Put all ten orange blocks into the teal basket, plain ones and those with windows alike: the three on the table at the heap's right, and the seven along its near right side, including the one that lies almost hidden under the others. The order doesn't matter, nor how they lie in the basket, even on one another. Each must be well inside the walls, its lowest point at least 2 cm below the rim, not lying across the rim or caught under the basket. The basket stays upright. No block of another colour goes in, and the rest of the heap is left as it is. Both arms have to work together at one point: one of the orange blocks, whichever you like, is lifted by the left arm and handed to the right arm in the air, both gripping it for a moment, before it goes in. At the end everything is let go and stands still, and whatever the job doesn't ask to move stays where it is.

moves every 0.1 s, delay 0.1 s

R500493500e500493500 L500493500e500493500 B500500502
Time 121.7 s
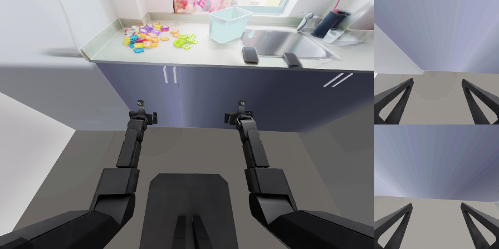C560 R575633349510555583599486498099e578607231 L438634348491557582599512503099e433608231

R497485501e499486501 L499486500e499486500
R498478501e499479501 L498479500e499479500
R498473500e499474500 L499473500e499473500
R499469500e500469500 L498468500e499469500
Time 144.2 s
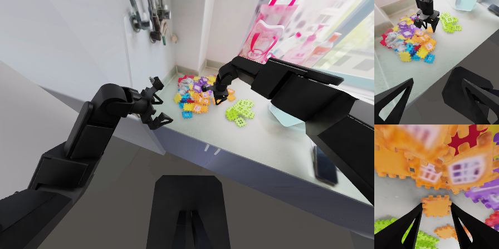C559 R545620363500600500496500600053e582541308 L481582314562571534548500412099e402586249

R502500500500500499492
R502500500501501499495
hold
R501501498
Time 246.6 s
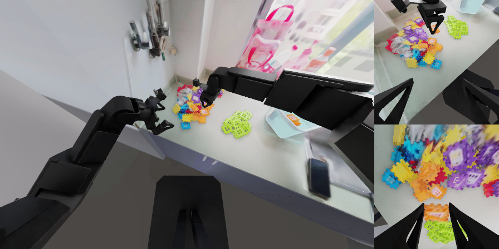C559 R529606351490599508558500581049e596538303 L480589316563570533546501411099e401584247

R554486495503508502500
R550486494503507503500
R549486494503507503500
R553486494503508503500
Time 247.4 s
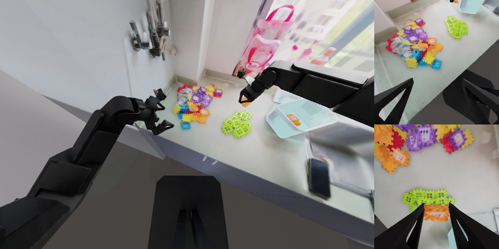C559 R576594348487597520576496565049e628527278 L480589316563570533546501411099e401584247

R555494493502508502500
R556495494502509502500
R561497496502510502500
R564499496502511501500
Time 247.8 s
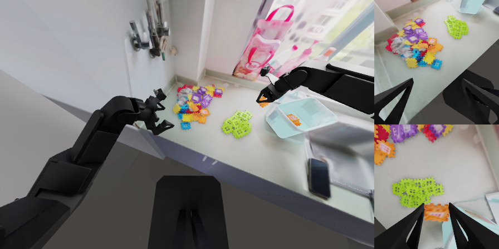C559 R596591345485596526581497559049e636523266 L480589316563570533546501411099e401584247

R566500496501512501500e512497473
R564500495501511502500e510499476
R564501496502511502500
R567500496502511501500
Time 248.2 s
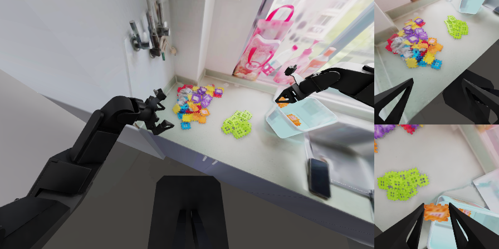C559 R618589343486594530587497550049e640520257 L480589316563570533546501411099e401584247

R568500495502512501500
R568501494502513501500
R568501493501512501500
R564512494502513501500
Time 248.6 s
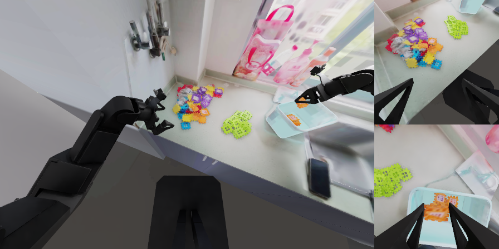C559 R640588341486593535591498540049e641519253 L480589316563570533546501411099e401584247

R562520496503514502500
R538542493500511501500
R519559497500510501500
R496564497497502501500e490533518
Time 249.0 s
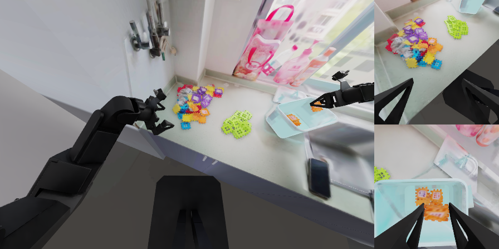C559 R658597341491589544597498524049e640522254 L480589316563570533546501411099e401584247

R494560497496500500500e488533519
R499539500
R504527498
R504516498499502500517
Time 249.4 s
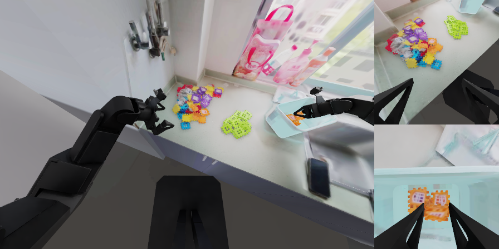C559 R655613341490590542597499526049e638530259 L480589316563570533546501411099e401584247

R501512497498501500517
R499509498498500500512
R498508498
R498507499
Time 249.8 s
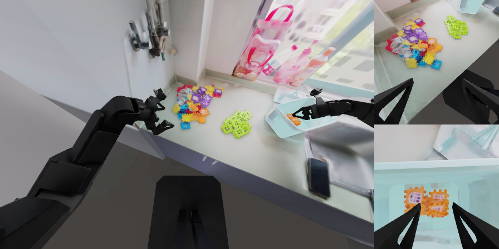C559 R657614340490590542597499525064e637531260 L480589316563570533546501411099e401584247

R498507499
R498506499
R500504498
R501502499
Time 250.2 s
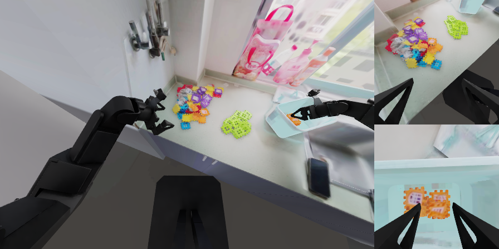C559 R656616340490591541597499525064e636532261 L480589316563570533546501411099e401584247

hold
hold
hold
hold
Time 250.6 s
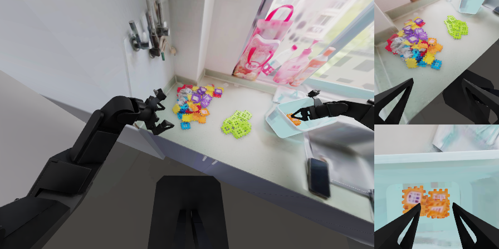C559 R656617340490591540597499525064e637532260 L480589316563570533546501411099e401584247

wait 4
R500487500
R500476500
R498451502
R502433501
R487425508502496501510
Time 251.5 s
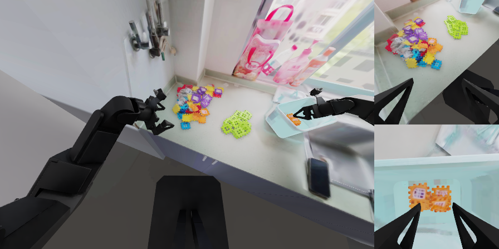C559 R656606337491593536597500524064e639528257 L480589316563570533546501411099e401584247

R469431511500494502510
R441460512499493503506
R424482513499492503500
R416495508497490503500e497510505
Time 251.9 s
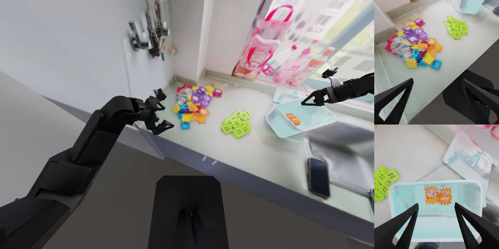C559 R644591341489594533597503526074e641522253 L480589316563570533546501411099e401584247

R416498508496491503500e494516511
R411502509497491504500
R413503507497491504500
R417501505496491503500
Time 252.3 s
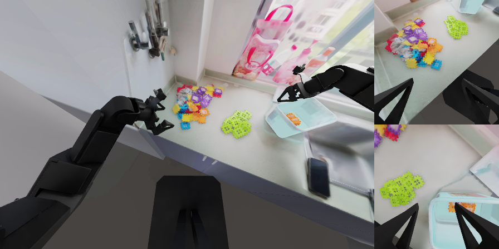C559 R612591346483595526594508532074e638528259 L480589316563570533546501411099e401584247

R419501505496492503500
R418501506497492503500
R418500506497492502500
R420499507497492502500
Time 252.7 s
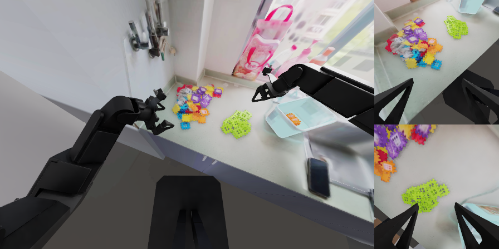C559 R583595348479596517592514536074e629536272 L480589316563570533546501411099e401584247

R420500507497492502500
R422501506497493502500
R423501506497493502500
R425501507497493502500
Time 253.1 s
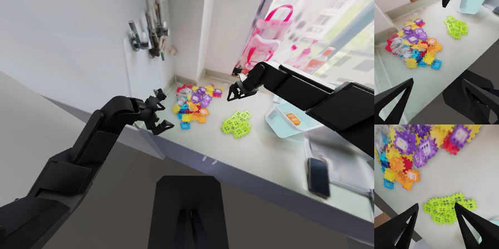C559 R552597351474596510588520542074e615543287 L480589316563570533546501411099e401584247

R428503509496494501500
R433506510496496500500
R435508510496497500500
R452516508497498500500e458497523
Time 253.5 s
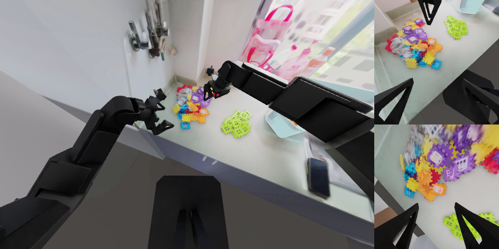C559 R523600354470595502585525547074e597547299 L480589316563570533546501411099e400584247

R469523507e469497515
R492522505
R500518504
R499515501
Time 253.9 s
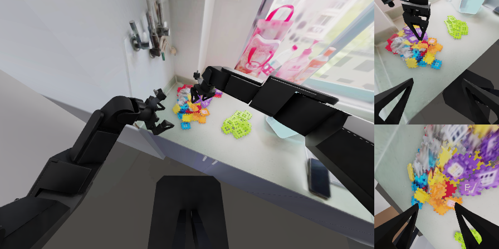C559 R514607356470595502585525547074e586548304 L480589316563570533546501411099e400584247

R497516499
R499513496
R501509496
R502504498
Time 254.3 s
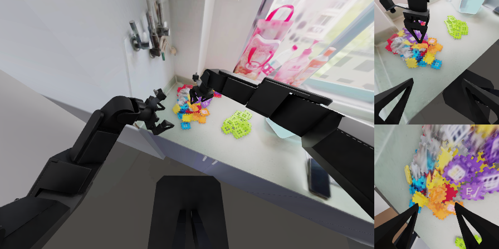C559 R513610356470596502585525547074e584549304 L480589316563570533546501411099e400584247

R502503499
R502503498
R502502498
R502501499
R501500499
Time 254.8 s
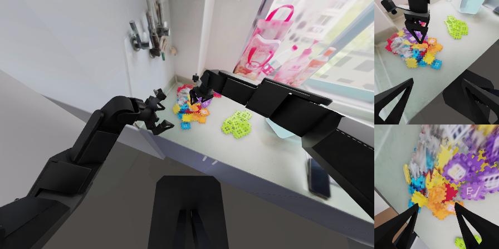C559 R513611356471596502585525547074e584549304 L480589316563570533546501411099e400584247

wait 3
R501503502496497498500
R500507505493495497500
R499511509493498496500
R496509510495499497500
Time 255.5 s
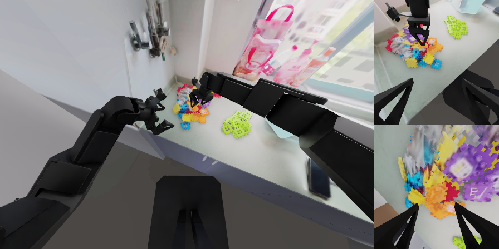C559 R514616355475597492583526550074e581550305 L480589316563570533546501411099e400584247

R495508508497499499500
R496510506e485493507
R497509503e490493505
R499506504
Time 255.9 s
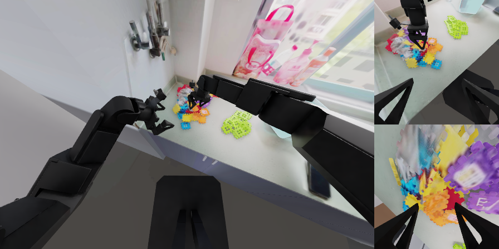C559 R512622355476596488582527550074e575549307 L480589316563570533546501411099e400584247

R497501505
R497503504
R497503502
R496501502
